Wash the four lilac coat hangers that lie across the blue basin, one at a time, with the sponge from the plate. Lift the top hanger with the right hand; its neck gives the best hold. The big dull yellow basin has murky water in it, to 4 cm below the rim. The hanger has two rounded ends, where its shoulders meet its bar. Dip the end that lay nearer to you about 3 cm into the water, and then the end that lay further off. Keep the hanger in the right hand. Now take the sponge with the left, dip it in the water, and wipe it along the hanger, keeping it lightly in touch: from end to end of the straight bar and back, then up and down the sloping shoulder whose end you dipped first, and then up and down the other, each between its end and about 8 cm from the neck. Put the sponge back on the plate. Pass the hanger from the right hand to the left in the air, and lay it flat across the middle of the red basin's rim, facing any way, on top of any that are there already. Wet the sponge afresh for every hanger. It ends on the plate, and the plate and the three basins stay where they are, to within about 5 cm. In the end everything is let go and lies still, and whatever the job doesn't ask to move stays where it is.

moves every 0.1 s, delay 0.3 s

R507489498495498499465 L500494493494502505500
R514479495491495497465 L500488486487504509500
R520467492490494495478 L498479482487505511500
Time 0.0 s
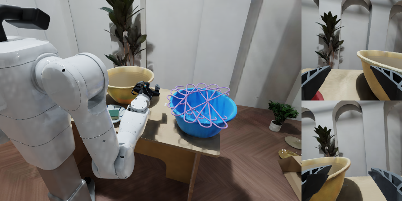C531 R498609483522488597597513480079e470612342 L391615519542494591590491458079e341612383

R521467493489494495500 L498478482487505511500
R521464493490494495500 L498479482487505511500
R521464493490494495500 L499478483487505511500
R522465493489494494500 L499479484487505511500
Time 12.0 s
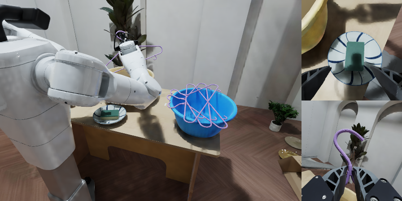C531 R456559533478502598596482522014e491578397 L426628465542591507516500401079e333526450

R487499496495500519490e480516501 L502511498500502500500
R486502495494500519490e478516500 L502511498
R487504495494500519490 L502511497
R487507496494499519490 L502509498499501501500
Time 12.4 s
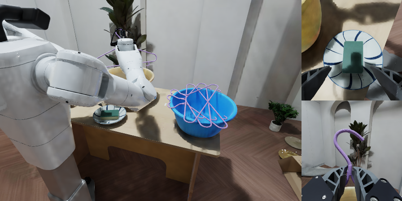C531 R452558532477504597597505523014e487581397 L428632464542590506513500401079e335528452

R487513496494500519490 L502508498499502500500
R488520496494500518490 L502507499e501509502
R486526496494499518490 L501508498500501500500e501509502
R490531497494500516490 L502504499
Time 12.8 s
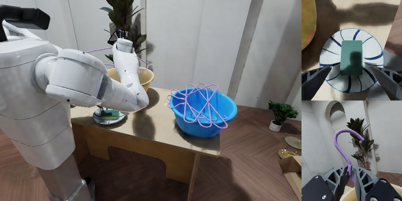C531 R448560530476506597592533521014e479587397 L429635463542591504511500401079e337529453

R491535497495500514490
R494531497496500510490
R495526498497500506490
R498499499500500502490
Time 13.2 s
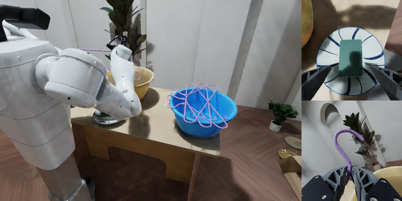C531 R443570529474507596582555518014e473593395 L429638463542591504510500400079e338531454

R500478500501500498490
R501462501502500497490
R501458501502500496490
R501462501502500496490
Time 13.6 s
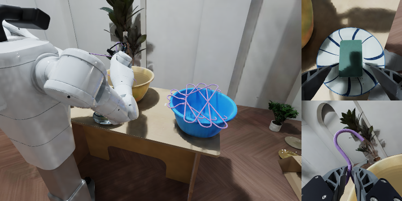C531 R442576528473509596578560516014e470595393 L429638463542590504510500400079e338531454

R500466501503500497490
R500473500
R499484500
R500486500501499499490
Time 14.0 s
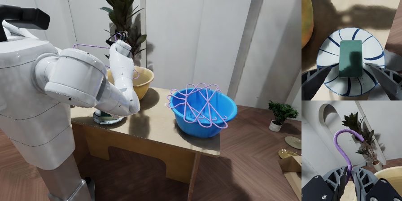C531 R443561529474508596582555517014e472591397 L429638463542590504510500400079e338531454

R500488500
R501486500501500498490
R501490500
R500490500
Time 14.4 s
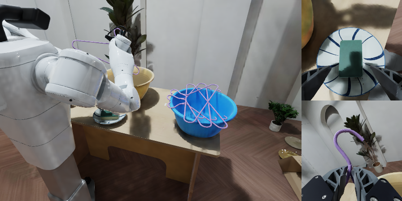C531 R443556529474508596582554518014e472589399 L429638463542590504510500400079e338531454

R500491500
R499490500501500499490
R499490500
R499493500
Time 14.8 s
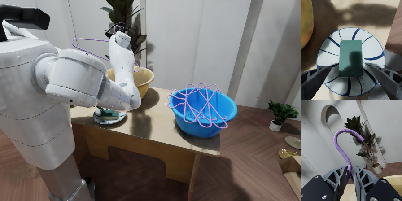C531 R444552529474508596583552518014e472587400 L429638463542590504510500400079e338531454

R499496500
hold
hold
hold
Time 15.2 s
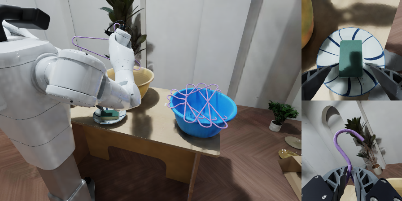C531 R444549529474508596584551518014e473586401 L429638463542590504510500400079e339532454

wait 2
R506496492503499498490 L506513500
R512492484506498496490 L512526501500500498500
R520491478507497495490 L513533500
R522490475508497495490 L512533500499500499500
R524488474509497494490 L511525500
R523489474509497494490 L507519500
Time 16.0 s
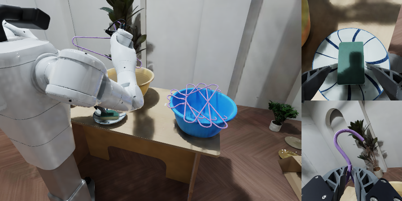C531 R447546524471502596585546525014e478588397 L433645463544590504510500400079e343536456

R524489474509497494490 L504509500500500500460e503510501
R523489474509497494490 L501503500500500500460e498506500
R524489474509497494490 L500500500500500500460
R523489474509497494490 L499500500500500500460
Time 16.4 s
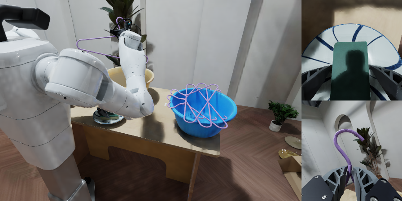C531 R455540513465491593586536535014e488590389 L437653463545589504509500400066e348541457

R522490474510497494490 L499500500500500500460
R521489473510497493490 L499500500500500500460
R520491473510497493490 L499494499
R519489473510496493490 L499487499
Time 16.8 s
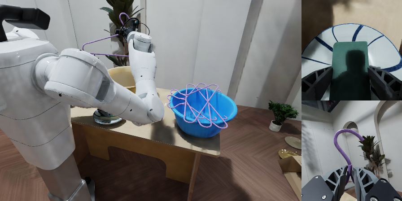C531 R462534504460483590587525543014e496590381 L437653463545589504509500400058e348542457

R517491475509496493490 L500475500500498500490
R517490475510497493490 L501467500500497499490
R514492475511497493490 L502463500501497498490
R512493476510497493490 L501463500501497498490
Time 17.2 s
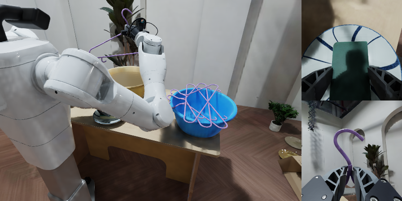C531 R469529493452473584585509551014e503588372 L436650463544589504510499400058e346540457

R510493477509496493490 L502463499501497498490e481492493
R510493478510496493490 L502463499501496498490e481494493
R508494479510497494490 L502463498501496498490
R506495480510497494490 L501463498502496498490
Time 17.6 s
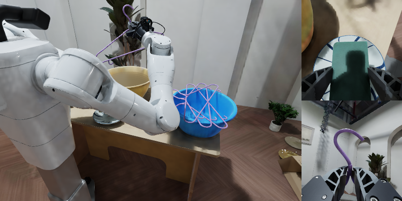C531 R474524482445466576582493557014e507587366 L436636463545589506515499401058e340535455

R504495482509496494490 L501465499502497498490
R504497486507497495490 L501471499501498498490
R503497488506498496490 L501476500501498498490
R502499493504499497490 L501486500
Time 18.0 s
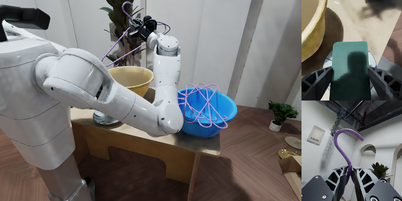C531 R476520472436460565576475559014e509586362 L436621462547588510521500402058e334531452

R501500495503499498490 L501488500500499500490
R500500495503499498490 L500488500500498500490
R500499495503499498490 L501487501e496499498
R500500495502499498490 L500490500
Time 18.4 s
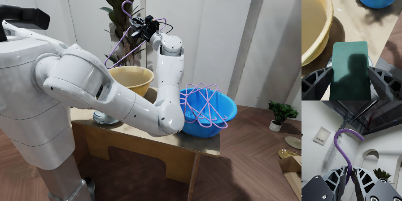C531 R476519469433458561574468559014e509585361 L436615461548587511523500403058e331529451

R500500496502500498490 L501492499500499499490
R500500496502500498490 L500492499
R499500495502499498490 L500491500
R500500496502499498490 L500491501501499500490
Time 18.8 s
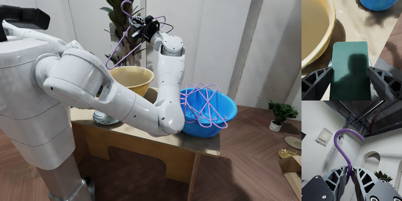C531 R476518467431457558572464559014e509585361 L436611461548587512525500403058e330528450

R501501498 L501495500
L501498500
hold
hold
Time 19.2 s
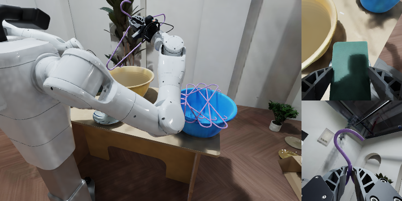C531 R476518465430457556571461559014e510585361 L436608461548587513526500404058e330527449

hold
R496500494504498497490 L501488503501497498490
R491498488509496495490 L502477505501494498490
R489496485511496494490 L505478519501493497490
R488496484511496494490 L508486531502493497490
R489496486509496494490 L507492534502493498490
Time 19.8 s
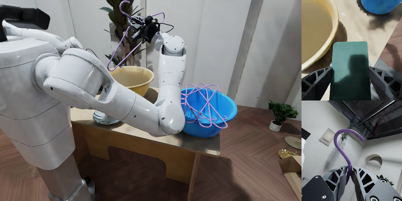C531 R475518463427457553568456558014e510585361 L436606462548586515530500404058e329526449

R489496487509496494490 L507496533501494498490
R490496486510496495490 L508499535500494498490
R490496487509496495490 L507501535501494498490
R491496488509496495490 L507501534501494498490
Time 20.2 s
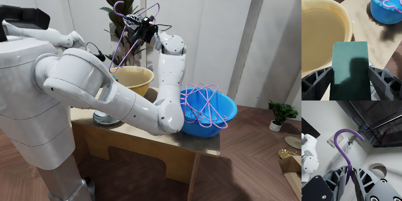C531 R470517457420457543560442554014e509585363 L439600473549584522538501408058e331525449

R491496488509497495490 L507501534500494498490
R491497489508497496490 L508501535501494498490
R491496488508496496490 L507501535501493498490
R492496489507496496490 L507505534501494498490
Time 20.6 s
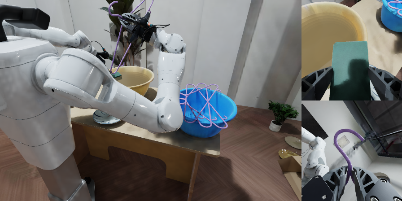C531 R466516451414459531552429548014e509585365 L443600488550582527546501411058e336526452

R493496490507497496490 L507508534501494498490
R492497490507497497490 L507514532500494499490e515516508
R492497491506497497490 L506518530500495499490e515519508
R493497491506497497490 L506524525500496499490
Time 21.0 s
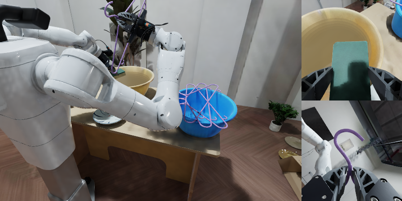C531 R463515447411461524545422543014e508584367 L445601500550581532553501415058e341527454

R493496491506497497490 L505527523500496499490
R493497492505498497490e506492499 L503532518500496499490
R494497492505498497490e507491497 L501535515500497500490
R494499493504498497490 L501537510499498500490
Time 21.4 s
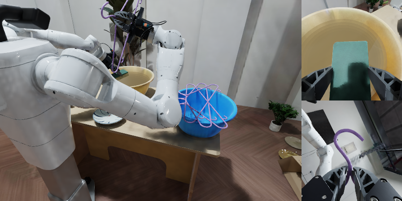C531 R460514444408464518540416538014e508583369 L449608512549579536558501419058e347534456

R494499494504498498490 L501536509
R495499494504498498490 L499534507
R495498494503498498490e506492498 L499531506500498501490e508522501
R497498496e507491496 L499507502500500497490e494513499
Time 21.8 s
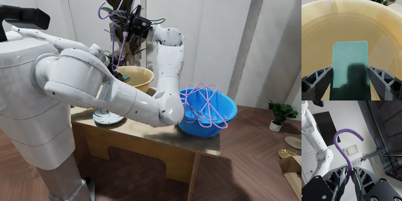C531 R458513441407467513536413533014e510581368 L450620517549578538561500421058e352540458

R498500499 L500485497499503492490
L498469498499505490490
L498466496499505489490
Re505493496 L499464495500505489490
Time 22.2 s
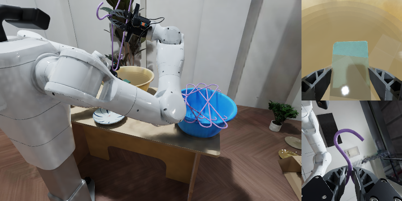C531 R457513439406468511533411530014e512579368 L450626518553576537560497420058e352545458

Re506492495 L499465492500506489490
L499465490499507488490
L497467490499506487490e475503492
L496468488499506487490e475505491
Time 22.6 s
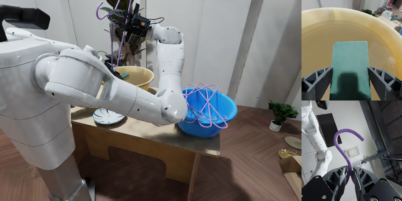C531 R457513439406468511533411530014e512578367 L450612516567568530552487415058e342543456

L497470484499507486490
L497472481499507486490
Re505493496 L495475478499507486490
Re505493496 L495478475499508486490
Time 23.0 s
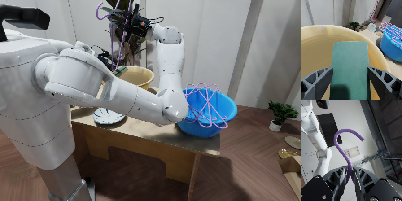C531 R457513439406468510533411531014e513577366 L449599511582553522539477411058e332543452

L495481474499508486490
L495483472498507486490
L494484471498507487490
L494485470499508486490
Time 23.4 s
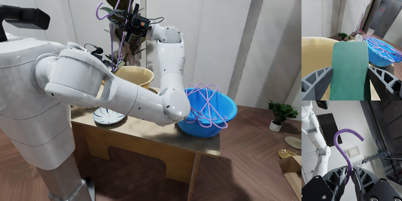C531 R457513439406468510533411531014e514576366 L447589501593535512523469408058e324544448

L494485470499508486490e487513490
L494487470498507487490e488513490
L494484471498507486490
L494485470498507486490
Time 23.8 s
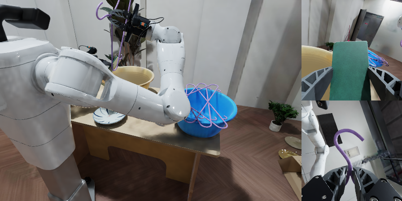C531 R457513439406468510533411531014e514576365 L445582489599516500506465407058e319547444

L494485471498507486490
L495487472499507488490
L496489477499506490490
Re503496498 L496491482499505491490
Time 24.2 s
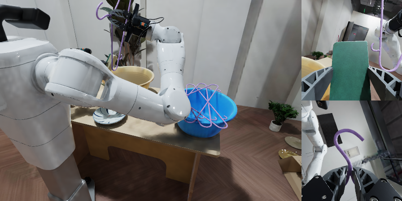C531 R457513439406468510533411531014e514576365 L443574477599495490489463408058e316551442

Re503496498 L498496490499502495490
L499497492499502497490
L498494491499502496490
L498495491499502495490
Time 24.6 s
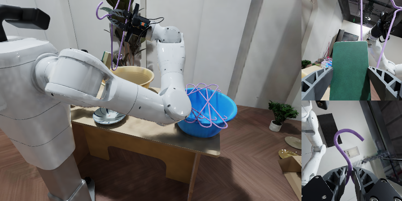C531 R457513439406468510533411530014e515575365 L441571469597483483478464409058e315553441

L498497492500502496490
L499497493500502497490
L499496493499502497490
L499496493499502497490
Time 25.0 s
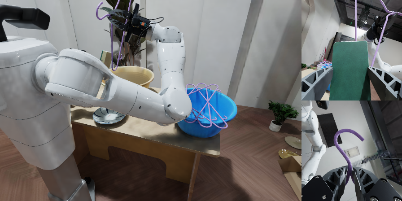C531 R457513439406468510533411531014e515575365 L440569466596478481474465410058e315553441

L499497494500501497490
L500498496
L500500498
hold
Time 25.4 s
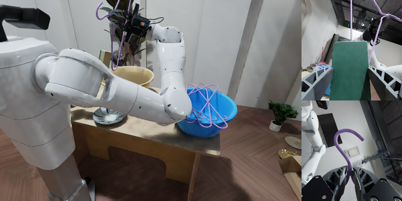C531 R457513439406468510533411531014e515575365 L440567464594474479470466411058e315554441

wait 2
L510502496499501500490
L521503492
L526504490500502500490
L525505489
